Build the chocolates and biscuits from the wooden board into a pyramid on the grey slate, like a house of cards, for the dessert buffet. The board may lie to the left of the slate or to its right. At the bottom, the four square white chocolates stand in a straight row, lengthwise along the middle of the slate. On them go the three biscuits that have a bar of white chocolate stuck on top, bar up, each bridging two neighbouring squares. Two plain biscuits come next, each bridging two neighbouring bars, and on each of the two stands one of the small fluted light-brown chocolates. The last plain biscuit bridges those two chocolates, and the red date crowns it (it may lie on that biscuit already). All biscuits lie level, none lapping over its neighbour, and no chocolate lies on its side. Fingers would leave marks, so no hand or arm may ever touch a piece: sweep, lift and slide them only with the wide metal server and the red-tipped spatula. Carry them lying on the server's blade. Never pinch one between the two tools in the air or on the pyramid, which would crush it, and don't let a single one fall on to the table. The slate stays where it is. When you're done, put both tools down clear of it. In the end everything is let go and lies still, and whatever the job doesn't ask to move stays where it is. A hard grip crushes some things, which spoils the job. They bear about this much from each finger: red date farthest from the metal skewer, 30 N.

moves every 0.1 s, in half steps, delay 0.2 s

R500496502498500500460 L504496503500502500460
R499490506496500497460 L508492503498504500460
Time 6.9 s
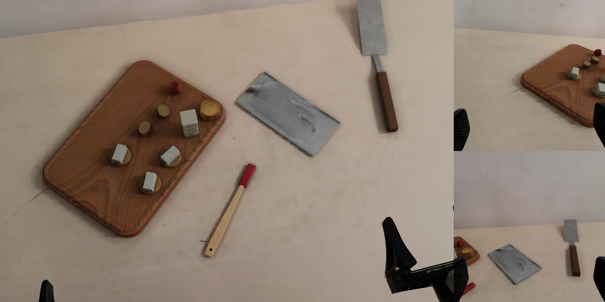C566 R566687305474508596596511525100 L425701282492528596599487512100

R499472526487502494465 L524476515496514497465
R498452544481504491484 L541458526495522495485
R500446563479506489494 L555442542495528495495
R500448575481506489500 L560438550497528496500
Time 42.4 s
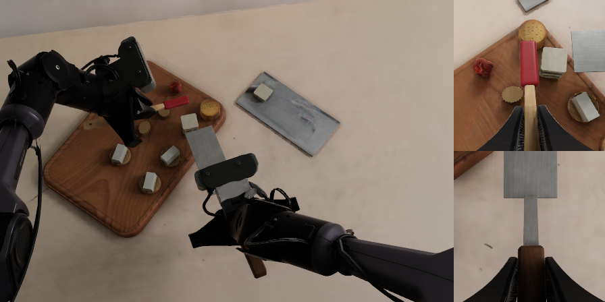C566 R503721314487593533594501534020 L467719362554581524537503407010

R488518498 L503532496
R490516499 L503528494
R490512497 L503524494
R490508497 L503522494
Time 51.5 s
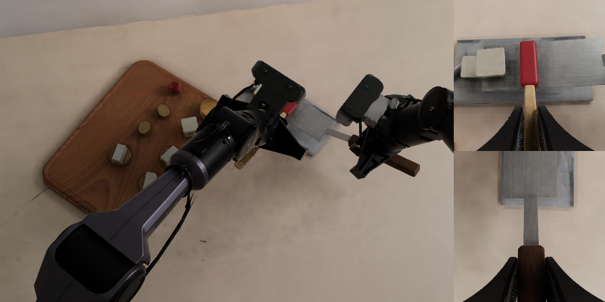C566 R556724348472593523562499578020 L521726358537580548578501438010

R508530499 L512526504
R510528499 L510522503
R512530500 L507522505
R512526500 L507518505
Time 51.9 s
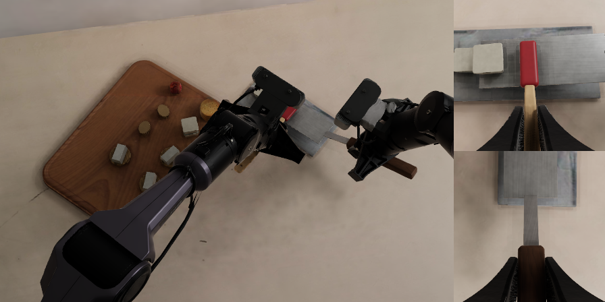C566 R556727348472593523562499578020 L521730358536581547578501438010

R512526500 L503522504
R510526499 L499526504
R510522497 L501522504
R509518495 L504518501
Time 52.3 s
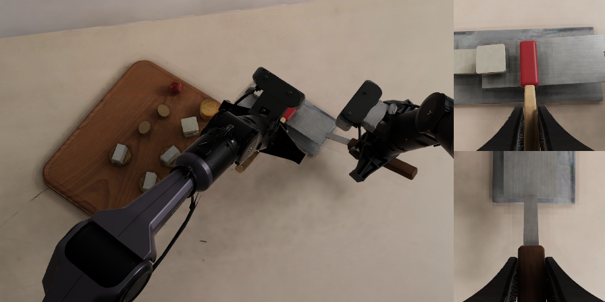C566 R557729349472593523562499578020 L521731359537580548578502438010

R507516495 L502516500
R506514497 L502514500
R506514497 L502516500
R507514495 L504516501
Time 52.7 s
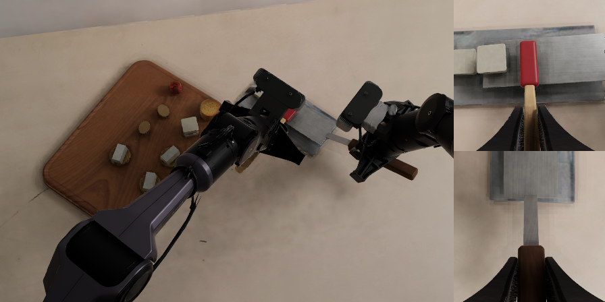C566 R557730349472593523562499578020 L521731359537580548578502437010

R504512497 L502514500
R502508498 L500510500
R502504500 L500504500
hold
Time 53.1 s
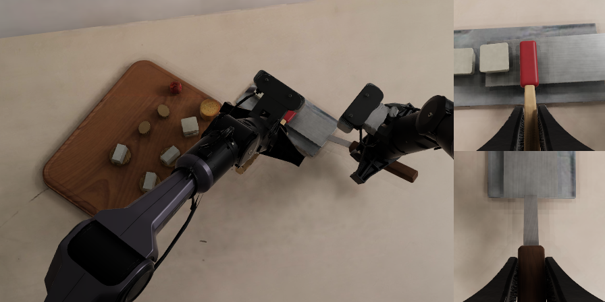C566 R558732348472593523563500577020 L522733359537580548577502437010

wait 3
R500502500 L498502502
L496506501
R500504500 L494514503
R500504500 L492520503498498500490
R500504500 L494520503
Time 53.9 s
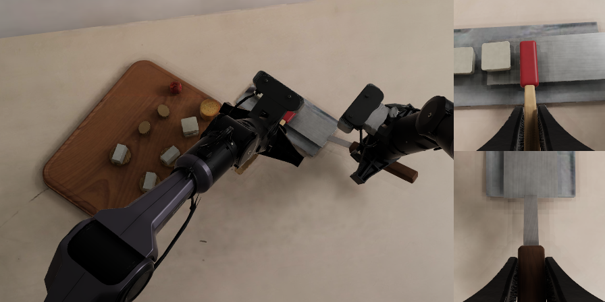C566 R558732348472593523564500577020 L521734359537579548577502437010

R500504500 L498516502
L500508500
hold
hold
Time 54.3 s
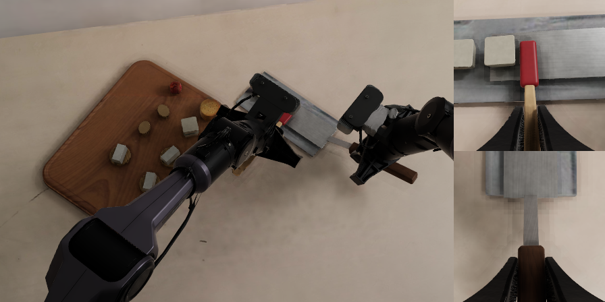C566 R558733348472593523564500577020 L520737359537580548578501437010

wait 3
R500492502502500500490 L498502500
R502486502504500501490 L498502502
R504488499 L496500501
R507490495 L496500503
R507492493 L496500503
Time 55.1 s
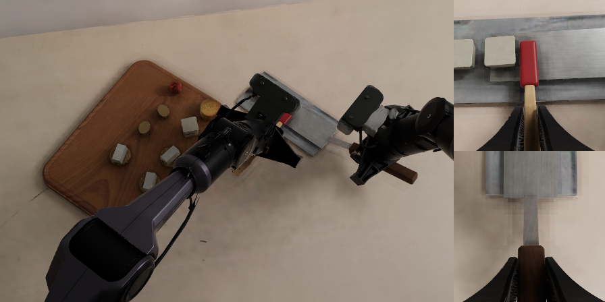C566 R558733348472593523564500577020 L520737360537580548578501437010

R509492491504502501490 L496502501
R509492491
R510492489502504500490
R510492489
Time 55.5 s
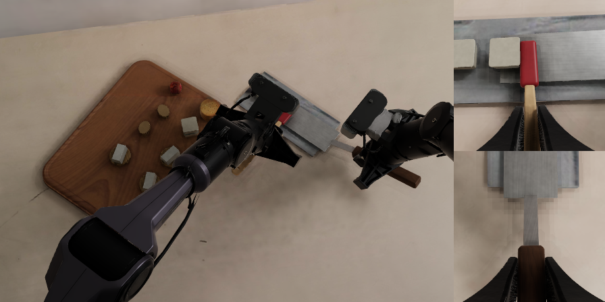C566 R560733346472593523564500577020 L520737360537580548578501437010

R510492489502504500490
R510492489
R510492489504504501490
R507492491 L502500498
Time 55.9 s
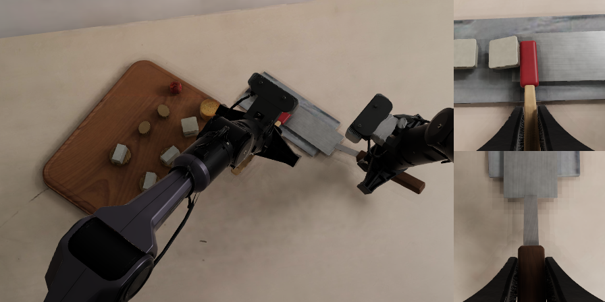C566 R561733344472593524566500576020 L520737360537580548578501437010

R507492493 L503500496
R504490497 L507490495
R502488498 L509484493
R500488500 L509480493
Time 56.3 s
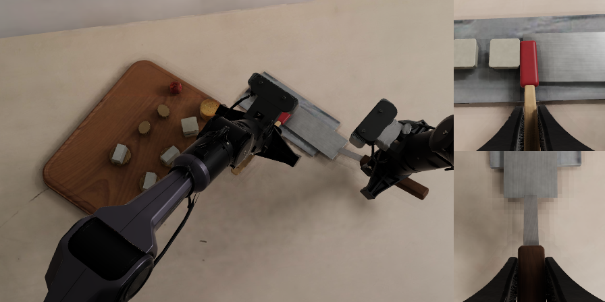C566 R563733342472593524566500575020 L520737360537580548578501437010

R500486502 L507476493
R502486502 L509470493
R502486502502502500490 L509468493502502500490
R502486500 L511466495
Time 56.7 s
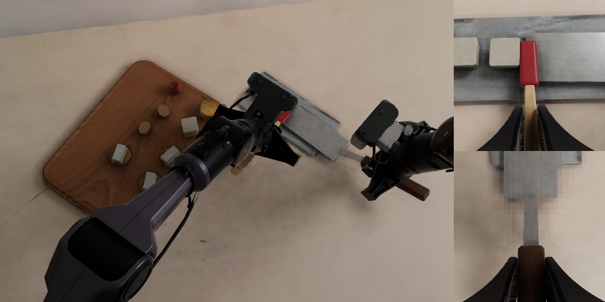C566 R563732342472593525567500575020 L519736360536580547579501438010

R500488498 L511466495
R500490498 L510470497
R500492498 L512474498
R500494498 L512476500
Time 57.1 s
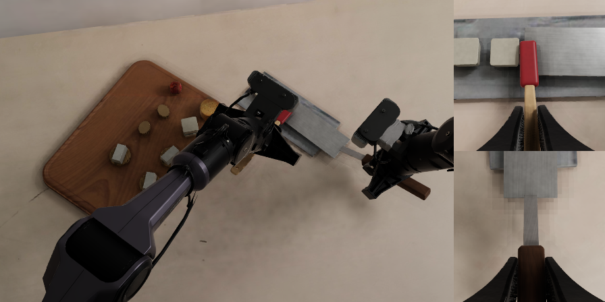C566 R563731342473593526567499574020 L519735359536581546578501438010

R500494498 L512476500
R500494498 L512476500
R500496498 L510480499
L506484501
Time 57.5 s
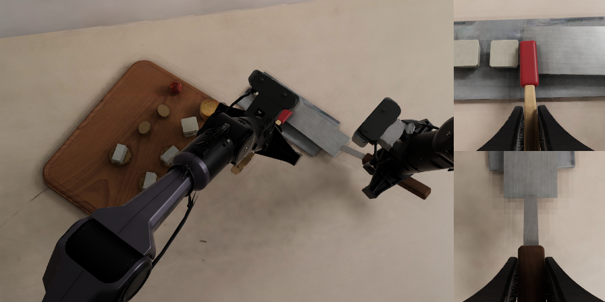C566 R563731342473593526567499574020 L520733359536581547578501438010

L502492500
hold
hold
hold
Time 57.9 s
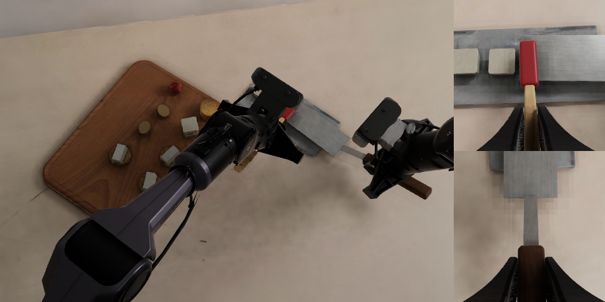C566 R563731342473593526567499574020 L521731359537580547578501437010

R494486497502502500490 L494482499500502502490
R489474492504502501490 L488464498
R460454479504508501490 L460432501500510502490
R434440463502512502490 L435406503499516504490
R421448455498516502490 L419420505497520504490
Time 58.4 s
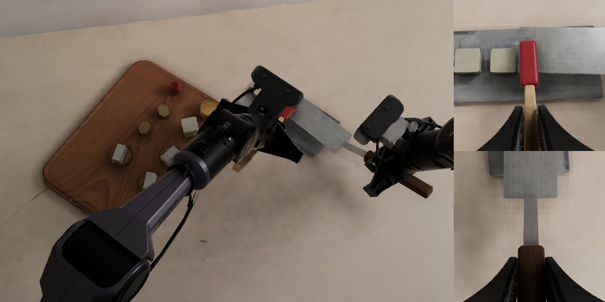C566 R562726341473592529569497572020 L520726358537580546576502435010

R421460455496516503490 L412446506495520505490
R425470458496516503490 L417470501493520505490
R451484471496512501490 L446492497493514505490
R449490473496512501490 L446502495494514503490
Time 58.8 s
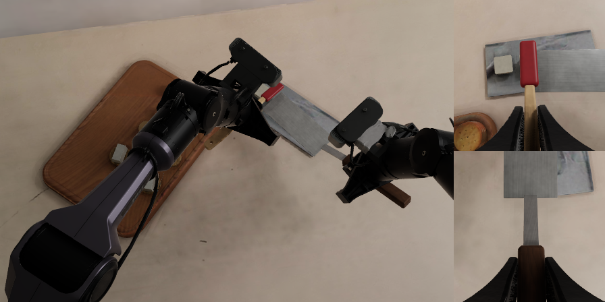C566 R548718334474592530574499567020 L507712360541581542569503428010

R439494472494512499490 L438508498494516503490
R428492468494514501490 L432510497493518505490
R421490469496518501490 L423508502493518505490
R419490471498518502490 L421506502494520503490
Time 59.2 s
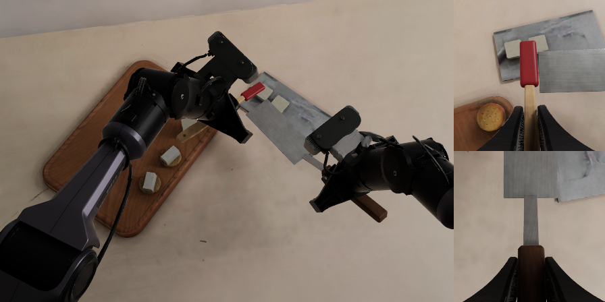C566 R539717328477593528579502561020 L499711360542583537562503422010

R417490473500518502490 L423506500496520503490
R417496473502518502490 L428506498496520503490
R417502471502518502490 L430506499496520503490
R415504471501518504490 L430506499494520503490
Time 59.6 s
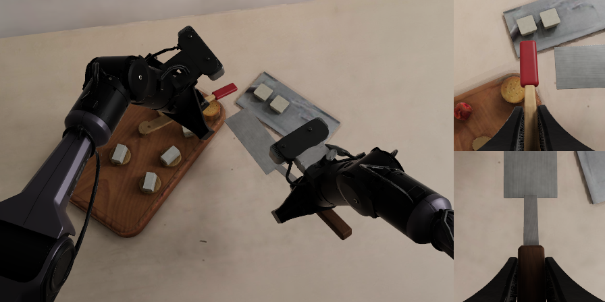C566 R526715323479593529585502553020 L486711361544584531554504416010

R440504482502514502490 L452502500496514501490
R440510482502514502490 L453516502496514501490
R434520479502514500490 L449532501494514501490
R427524474502516502490 L447540501494516501490
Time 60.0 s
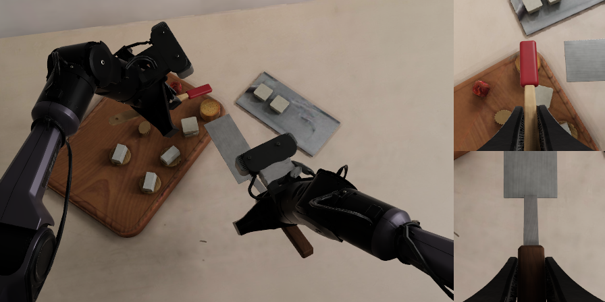C566 R516716318481593531589503545020 L476710362544586527547504412010

R438520480502512502490 L453538502494514501490
R453522488502508500490 L466544501496510499490
R465522493500504498490 L478548499496508499490
R473524494501504496490 L484550498496504499490
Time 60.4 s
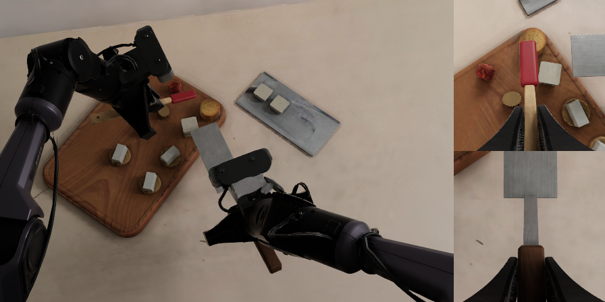C566 R507719314483593533593504538020 L470714362544587523540504408010

R476522495 L486550498
R480518495 L486546500496502497490
R484512498 L490536503
R488512498 L496532499
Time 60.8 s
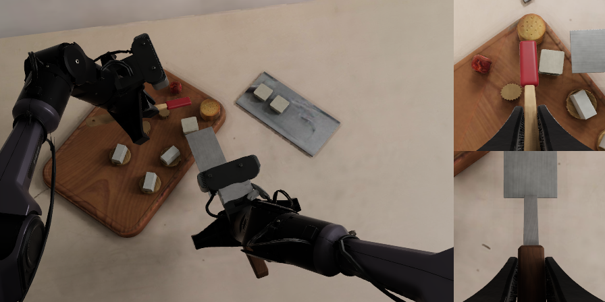C566 R503722314486593533594502535020 L468718362544587521536504407010

R488514498 L500532498
R488518498 L503534496
R488516498 L503530496
R490518499 L503530496
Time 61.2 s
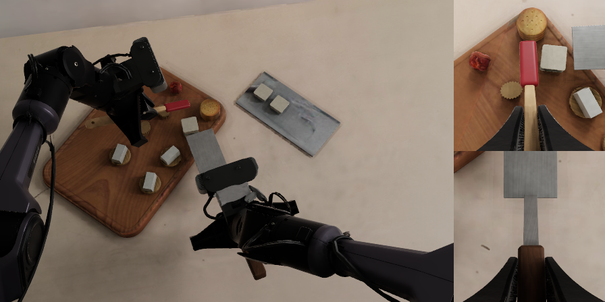C566 R503724314487593534594501534020 L467721362545587521536504407010

R492520497 L503532496
R493518495 L503528496
R493514495 L503526496
R492510497 L503522496
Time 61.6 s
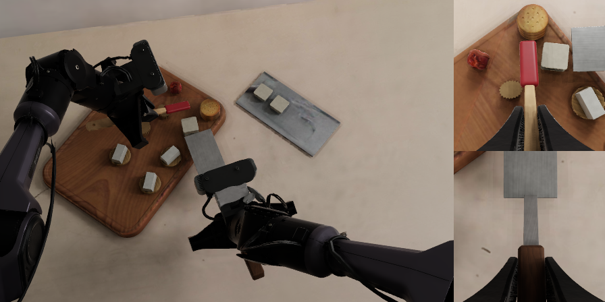C566 R503725314486593534594502534020 L467723362545587521536504407010

R492510497 L503520494
R492510497 L503520494
R494506497 L503520494
R496504497 L503516496
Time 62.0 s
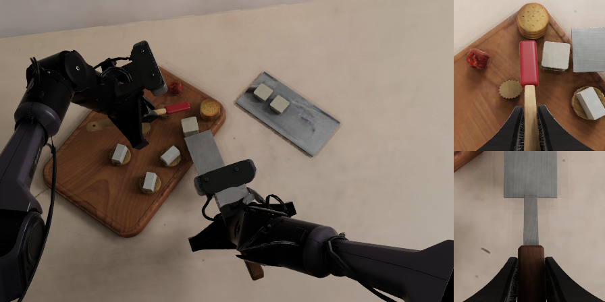C566 R502726314486593534594502534020 L467723362545587521536504407010

L500510498
L500504500
hold
hold
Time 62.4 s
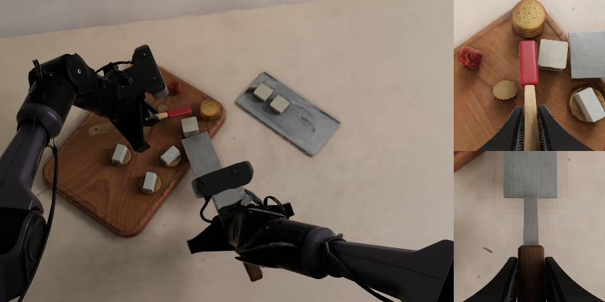C566 R502726313486593534594502535020 L468725361546587520536502407010

hold
L498504502
R500502500 L498508502
R500504500 L496514503
R500506502 L496518503
R500506502 L498518502
R500506502 L498516502
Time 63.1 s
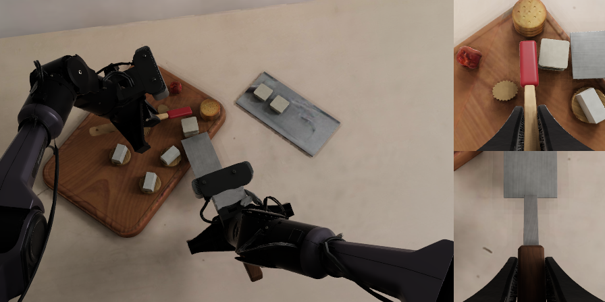C566 R502727313486593534593501536020 L468727362546587520536502407010

L498510502
L498504500
hold
hold
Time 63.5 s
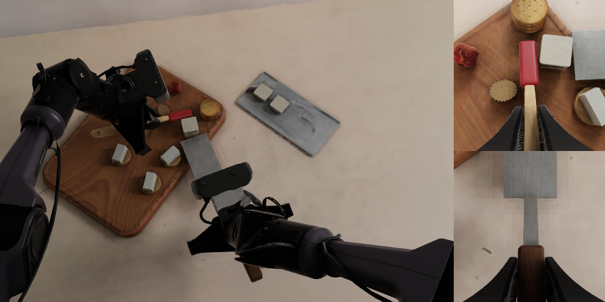C566 R501728314486593534593501536020 L468729362546587519536502407010

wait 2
L500490500
L502482498
L505484491
L508486483
L509488479502502500490
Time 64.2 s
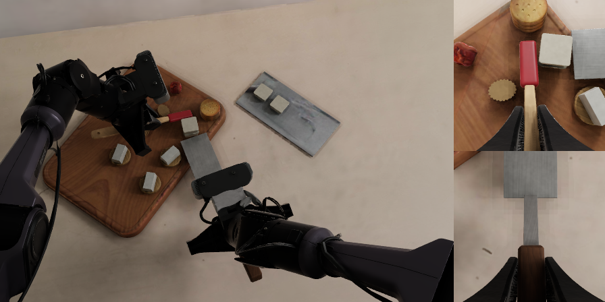C566 R501728314486593534593502536020 L468729361546587519536502407010

L511490477
L515490478
L515488478
L515488480504504499490
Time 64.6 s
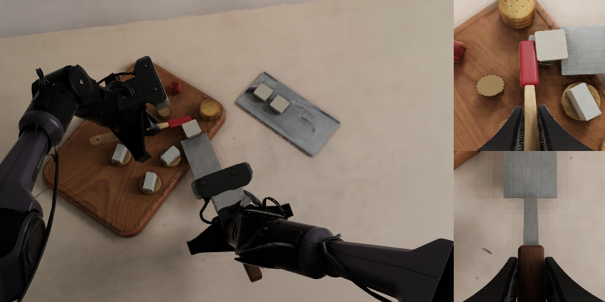C566 R501728314486593534593502536020 L468729357546587519536501407010

L515488480504506499490
L512490485
L511490489
R500496500 L506488499
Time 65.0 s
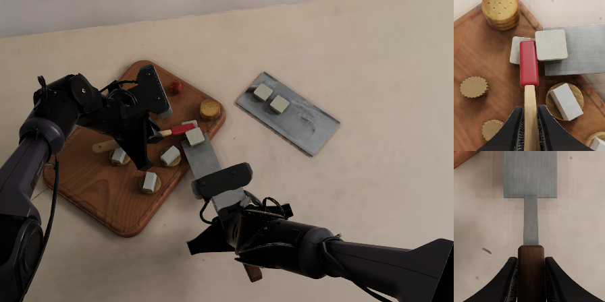C566 R501728314486593534593501536020 L469729354546587519535502406010

R498494500 L503488506
R498490500 L500480512502500500490
R500486500 L500474514
R500480500 L499472510
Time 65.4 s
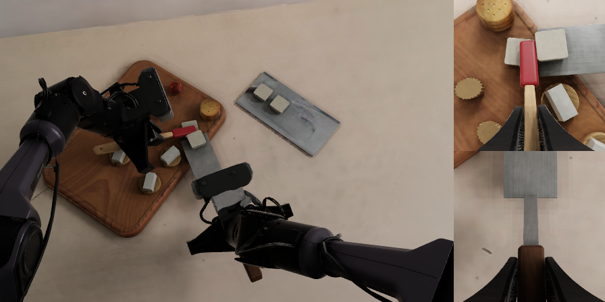C566 R501728314486593534593501536020 L470729354546586519534502406010

R500476502 L498474502
R498478502 L496480499
R496480501 L496486499
R496484499 L498488500
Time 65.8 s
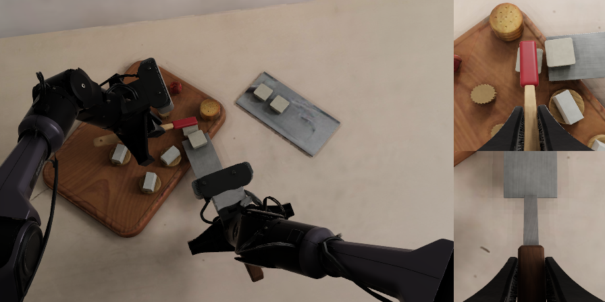C566 R502727314486593534593500536020 L470725356547586520534503406010

R496486499 L498490500
R496486499 L498490500
R496486501 L498490500
R498488502 L498490500
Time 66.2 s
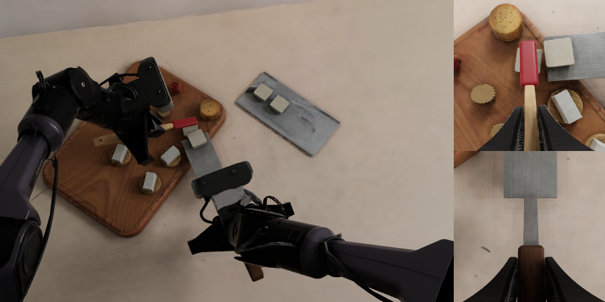C566 R502726314486593534593501536020 L470725356547586520534503406010

R498492500 L498492500
L500494502
hold
hold
